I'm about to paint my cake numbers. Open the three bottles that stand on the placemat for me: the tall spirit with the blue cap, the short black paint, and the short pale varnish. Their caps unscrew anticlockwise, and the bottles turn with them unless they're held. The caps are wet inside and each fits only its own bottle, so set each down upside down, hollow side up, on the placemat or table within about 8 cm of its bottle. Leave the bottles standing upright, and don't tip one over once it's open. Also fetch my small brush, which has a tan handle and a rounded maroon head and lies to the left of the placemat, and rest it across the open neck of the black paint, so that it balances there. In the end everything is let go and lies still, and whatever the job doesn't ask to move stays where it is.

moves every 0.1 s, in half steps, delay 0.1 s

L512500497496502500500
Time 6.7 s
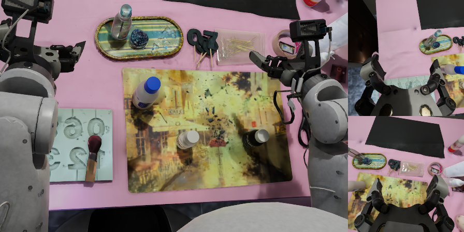C569 R605665337482559579598500522121e627658215 L483662327505561579600499494121e484654204

L523498492492504503500
L549492487486510505500
L571488481480514506500
L588484478476516506500
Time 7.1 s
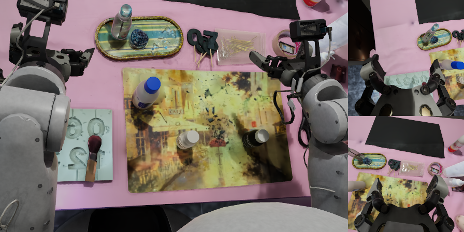C569 R605665337482559579598500522121e627658215 L490663324507568573599501490121e482654208

L598482475474518506500
R501498494496500498490 L589482480478518506500e310434602
R503496490492498497490 L567486484483518510500e266382626
R507486483486496495482 L548498480479516516500e324356639
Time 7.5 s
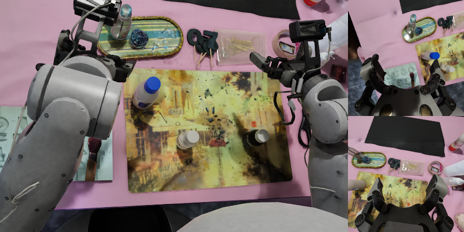C569 R605665336483561577598500522115e627658216 L509660319514580559598498479120e467647224

R512482475479496494487 L553494481479516516500
R517474466473496488480 L561488484481516514500
R518470460469494487486 L563488484481516510500
R515466465471492489485e741376590 L551490487485514509500
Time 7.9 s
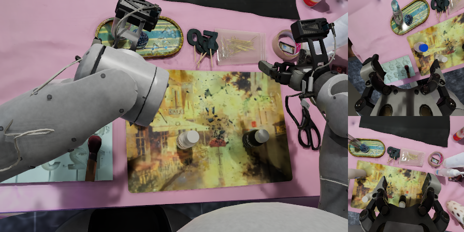C569 R606663329483575564597501525093e634654224 L522659313513589543595501469120e447623249

R535476463470490479491e733332589 L545492490489510507500e518440563
R543480462470492477488e672322583 L541494490490508505500
R547478468474494476492 L541494490490508503500
R538476472476496480489 L541498488492508501495
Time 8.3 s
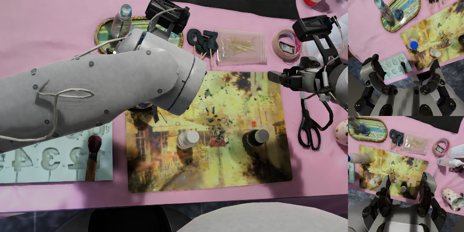C569 R608659320485589544595501531077e669629240 L531658311513593533593501462120e451612261

R526478474475496486492e542380546 L537500491496508500495e519472528
R526476478477496486489 L537502489498508500493e516472525
R528474479479498486492 L535502491500508500500
R522476476477498488491 L539504488500508498495
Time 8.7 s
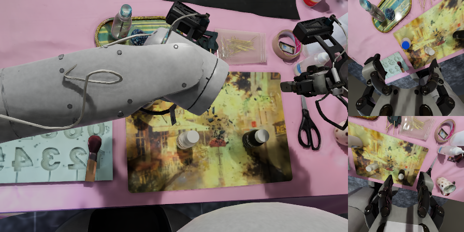C569 R612656312492597524594499535064e677607249 L539658309514594530590500457114e455608267

R522476476477498488495 L541506486502508496500
R522474476479500490495 L545510486505508493494e513492513
R520474476479502490500 L547514484507508491495e511492509
R516482474477508490500 L551514481511512491492
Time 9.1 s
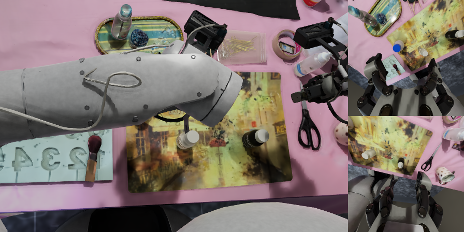C569 R615653305498600505593500536056e678590254 L548659306520593532588497453108e458608269

R514486475479514490500 L560518476515512489494
R510502475485534491500 L577524469519516484490
R506516475489550493500 L591530464522518480492
R498528480494552497500e500494498 L587530464520518482490
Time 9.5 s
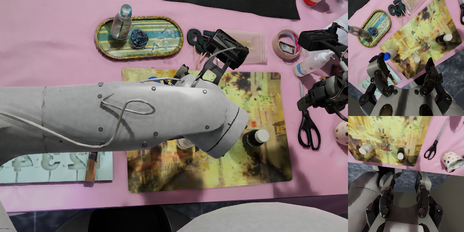C569 R617653299503600491598498518056e676579257 L561662304532585542583496444097e462614268

R497534486500552498500e478404502 L577528465517516484493e533572469
R499524492504542496500 L560520474513512487493e527566465
R514516499505540491500e456370504 L544520476507508489500
R520514502507540489500e458398502 L539512486509506491495
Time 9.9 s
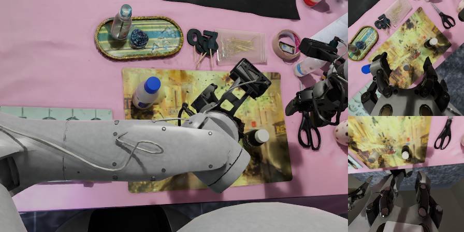C569 R614659296498599488599500489056e673569258 L575666298546575548576495436087e468626263

R518514500505538491500e466430501 L539514484509506491500
R510518495503536494500 L545516482509510491494e521546464
R501522494504538496500 L550520479511510489495e524554458
R499526488502540496500e489490507 L556522477511508487492
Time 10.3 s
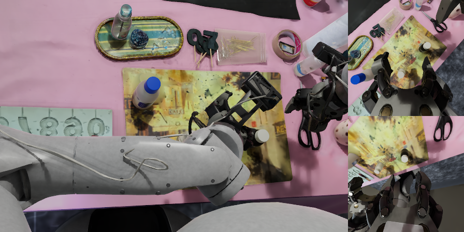C569 R615662296499600492592498460056e667557259 L584668296553567552572496431081e471632259

R499528488502542496500e489492509 L560522476515510487495
R499532488504548496500 L566524474517514486492
R497534486504554496500 L572528471517514484494e534540457
R496540482504562496500e464476523 L568538474518512482500e535544449
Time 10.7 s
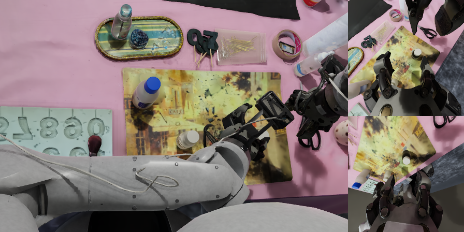C569 R614668294498600495572498431056e665556261 L597672292565554554565498424072e477639253

R496544482504568496500e462480528 L564552472518510480500
R504540482501562494500 L542566480517508484500
R500538482502554496500 L525572486513506487500
R499528486502538496500 L507560493507502491500
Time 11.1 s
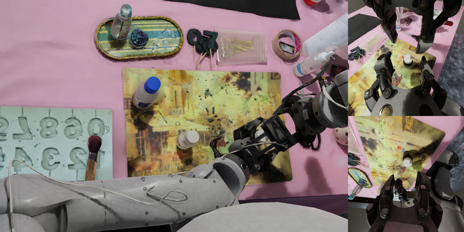C569 R613676292499600500532500405056e660554265 L609681289575536556560500420070e483646244

R499518486500524498500 L501546494504500496500
R497508494500510500500 L502520496
R500502496 L502508496
R500500498
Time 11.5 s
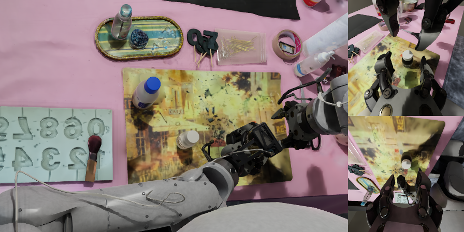C569 R613679291500600500517500401056e660556267 L609688288576532557560501420070e484648240

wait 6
R498508500 L502508502500500498495
R498518500 L506516503500500498495
R498536500 L509534509502498496494
R496548500 L515544513503498494500
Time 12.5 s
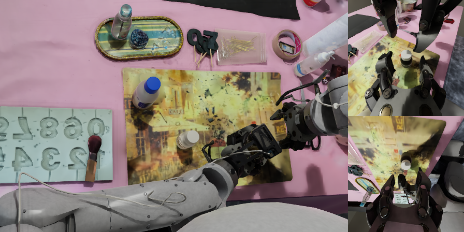C569 R612682291500600501517501401056e659558269 L611690288577529557559500419064e487649239

R498550496498500500493 L513552511504498496500
R498550496498500500493e496542524 L513546511504498496500
R498538498498500500495e500536518 L509536509502498496500
R498530496 L507526509
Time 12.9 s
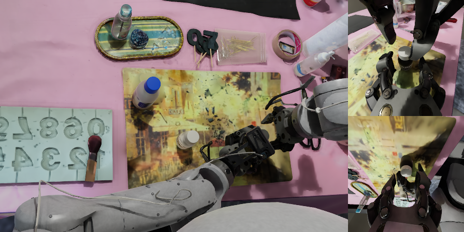C569 R612690290500600500517500401049e657564273 L613699290578525557559500419062e493650237

R500518500 L503514508500500498500
R500512500 L501506506
R498506502500500500472 L499504506500498500469
R498502500500500500472 L500500504500498500469
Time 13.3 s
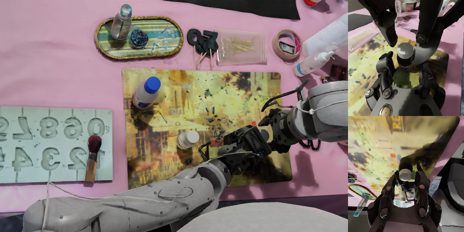C569 R612694290500600500517500401044e657567275 L614702291578524557559500419057e496650236

R498500502500500500482 L500498502500498500479
R498500502500500500489 L500500500500500500488
R498500502500500500489 L500500500500500500488
R498500502502500500489 L500500500500500500488
R498500502502474500490
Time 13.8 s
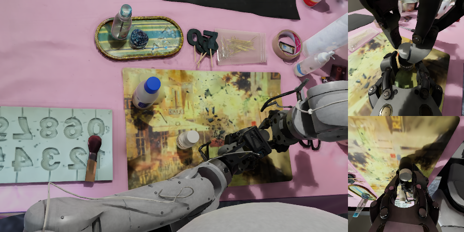C569 R612694290500600500517499401032e657566275 L614702291578524558560500420044e496650236

R498500502500448500490
R498500502500432500490
R498500502500424502490e492494503
R500500502500422502490e494496503
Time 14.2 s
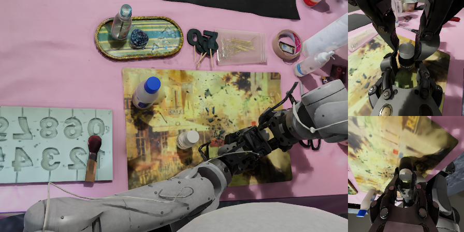C569 R612694290500600500561500421032e654565276 L614702291578524558560500420044e496650236

R498500502500424500490
R500500500500500500490
R500500500500500500490
R500500500500486502490
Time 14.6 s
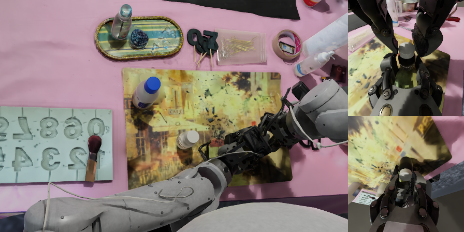C569 R612694290500600500572500431032e654564277 L614702291578524558560500420044e496650236

R500500500500492500490
hold
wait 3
R498500502500482500490
R498500502500464500490
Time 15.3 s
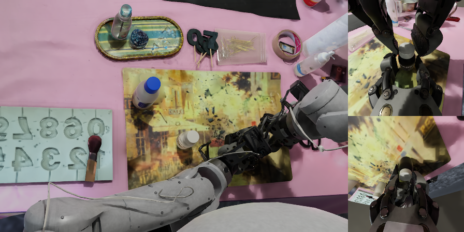C569 R612694290500600500577500436032e654564277 L614702291578524558560500420044e496650236

R500500500500454500490
R500500500500450500490
R500500500500450500490
R500500500500450500490e484490505
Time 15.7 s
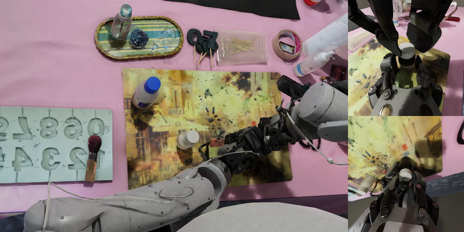C569 R612694290500600500594499465032e650562278 L614702291578524558560500420044e496650236

R500500502500454502490e488492503
R498498500500460502490
R498494502500474500490
R498490502502486500490
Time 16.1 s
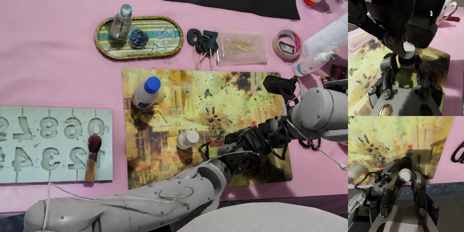C569 R612694290500600499600500495032e647560279 L614702291578524558560500420044e496650236

R498486502
R498482502
R498482502
R498484502
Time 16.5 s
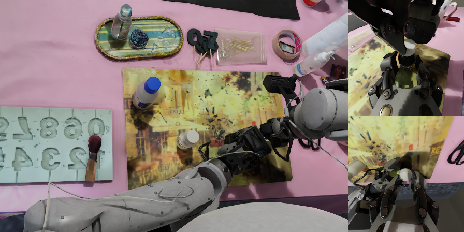C569 R612691290500600500600500500032e647558278 L614702291578524558560500420044e496650236

R500492500
L498500504
L498500504
L498500504
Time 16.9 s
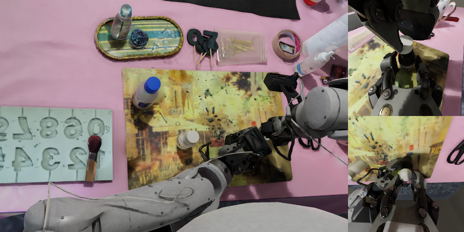C569 R612689290500600500600500500032e647556277 L614702291578524558559500420044e496650236

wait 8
R500492500 L500500500500500500524
R502484502 L500500500500500500524
R502470504 L498496498500500500519
R505458506 L498492498500500500505
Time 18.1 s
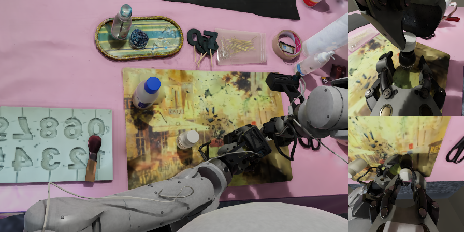C569 R612687290500600500600500500032e647554275 L614701291578524558560500420065e495650236

R503446510502498502490 L493480495498500502500
R503442512504496504490 L489468491496500504500
R497450516513488513490 L487450485496502504500
R492458521520480520490e551480439 L484442483494502505500
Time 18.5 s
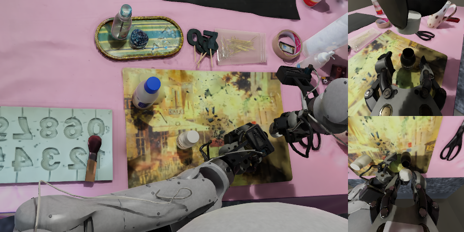C569 R613677291497600502600503503032e650547268 L612697290577527558560500420068e491650237

R488468521527472530490e564494434 L483440490490500497500
R482474524534468539490 L480440496483498490500
R484480522536466541490 L475450508474496476500
R484482524536464543490 L473452516467494465500
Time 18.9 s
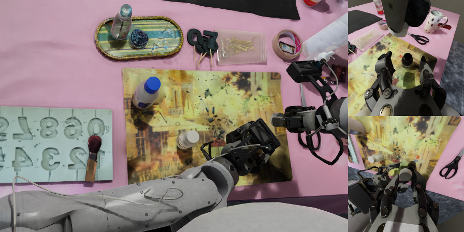C569 R609671296472594519593522530032e661546256 L609685289578530555561488421068e484649238

R484484524536464543490 L466462525460490461495
R488484527538464541490 L468460527458488460495e480512452
R488486527538464541490 L467462529458488458495e487512449
R489488529536464541490 L466462527458488456500
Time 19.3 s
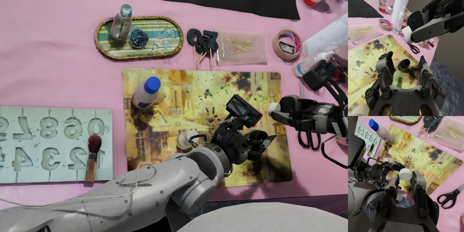C569 R604667301438573529569534564032e671555249 L603677294582522553556450434063e478650231

R488488527536464543490 L465464529458488456500
R487486529536464543490 L468462527458488456500
R489490529532468539490 L470468525462490461500
R491490529530472537490 L474470520464492463500
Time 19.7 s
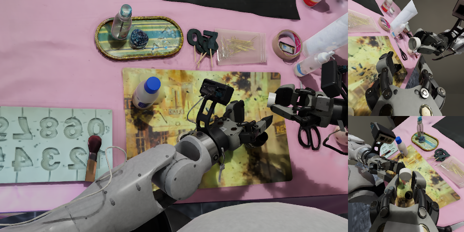C569 R600663305412543521536529589032e679574247 L597669299583512554538417459062e477652224

R492496521527474532490 L476472520467492467500
R491502513525470528490 L478470520469492469500
R487500513525470528490 L482468522471492467500e519508470
R485502515524470526490 L484470524471492469500e523508470
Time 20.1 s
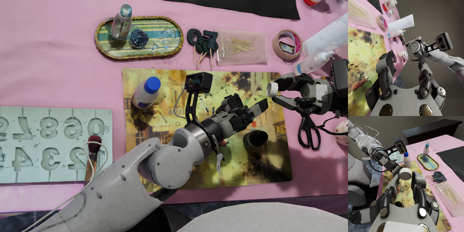C569 R599659309402516508510514598032e676585258 L593663304582505556518403482062e478653219

R487502511518474520490 L498478526476492474500
R487502509516480517490 L511480529482494480500
R493504507509490509490 L524490526489498489500
R494504503e500524498 L529496528
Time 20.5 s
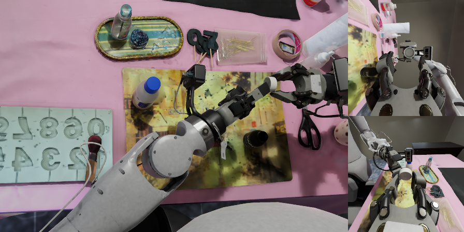C569 R597658311400501493493501600032e667593269 L593659309580500560501400499062e484654217

Re511518487 L524496520
R500498504 L519498512
L510500503
L506500499
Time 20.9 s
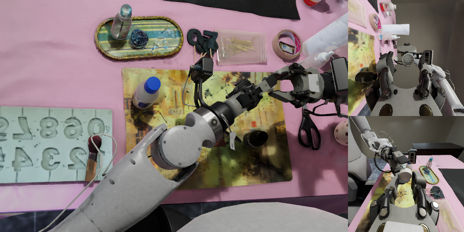C569 R596659311400501493493500600032e668595269 L597658313580501560501400500062e489654220

hold
hold
L502498496
L502498496
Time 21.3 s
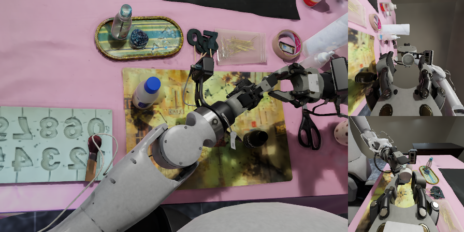C569 R596658312400501493493500600032e667595269 L597659313580501560501400500062e489654220

hold
hold
hold
L500496500500500498482
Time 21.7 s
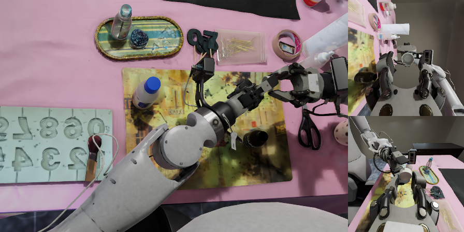C569 R596658312400501493493500600032e667595269 L598658313580500560501400500062e489654220

L500492502500500498482
L500494502500500500465
L500496502500500500474
L498496502500500500485
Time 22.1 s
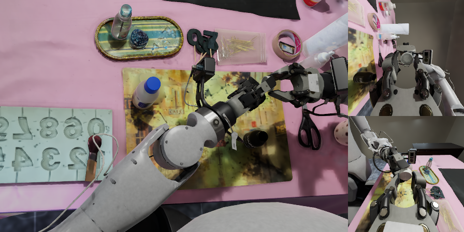C569 R596658312400501493493500600032e667595269 L598658313580500560500400500034e489654220

L498498502500500500489
L500498502500500500489
L500498502500500500489
R500500500500498502520
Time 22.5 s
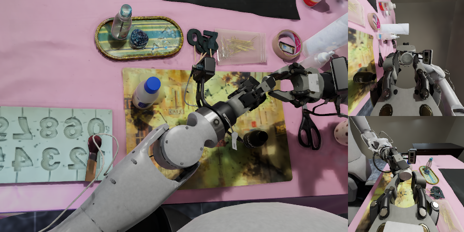C569 R596658312400501493493500600032e668595269 L598658313580500560501400500032e489654220

R502500500500498502520
R514500501500500500515e511510487 L494498501
R526498502e514512481 L490500499
R549500512498512496500 L487512491503504510490
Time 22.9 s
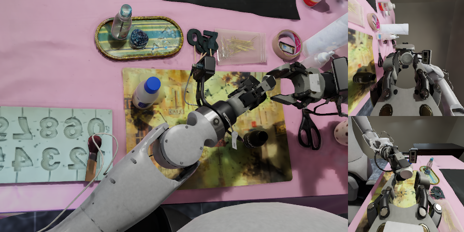C569 R598658311400500491491500600050e669596267 L597657313580500560500400500032e488654221

R560498515495520492500 L486522483506508520490
R554494519491534485500 L493532472513516533490
R542492522488546479500 L503540464518520545490
R530486519490546483500 L507540465518520545490
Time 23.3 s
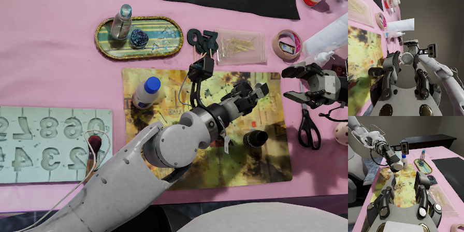C569 R607660315401511510511506599051e676594257 L595663309584512554518402493032e483653223

R522482518491542487500 L509536465516520539490
R518484516491540485500 L507536467516520539490
R516484517491540485500 L509538467516520541490
R516482519491544485500 L509538465518520543490e497490534
